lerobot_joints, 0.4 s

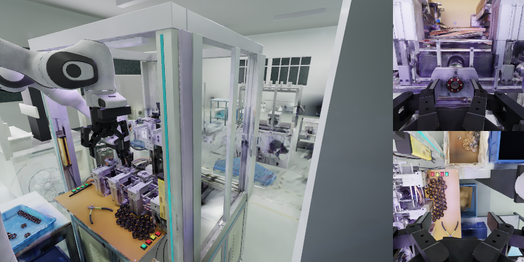R joints -1 -41 -1 -153 1 111 46, 327 -256 652, -1 2 -100, -100 5 1, 85. L joints 4 37 -19 -107 20 143 108, 625 94 383, 4 0 -100, 0 100 1, 45. Camera 7 -815 897, 80 52 -29, 55 -84 0
{"right_j1.pos": -1.1, "right_j2.pos": -41.3, "right_j3.pos": -0.7, "right_j4.pos": -153.2, "right_j5.pos": 1.0, "right_j6.pos": 111.4, "right_j7.pos": 45.5, "right_grip.pos": 100, "left_j1.pos": 4.2, "left_j2.pos": 37.5, "left_j3.pos": -19.0, "left_j4.pos": -106.9, "left_j5.pos": 20.5, "left_j6.pos": 143.0, "left_j7.pos": 107.7, "left_grip.pos": 53}

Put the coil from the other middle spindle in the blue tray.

{"right_j1.pos": -1.1, "right_j2.pos": -41.3, "right_j3.pos": -0.7, "right_j4.pos": -153.2, "right_j5.pos": 1.0, "right_j6.pos": 111.4, "right_j7.pos": 45.5, "right_grip.pos": 100, "left_j1.pos": 4.5, "left_j2.pos": 36.7, "left_j3.pos": -19.4, "left_j4.pos": -107.2, "left_j5.pos": 19.9, "left_j6.pos": 142.5, "left_j7.pos": 108.1, "left_grip.pos": 0}
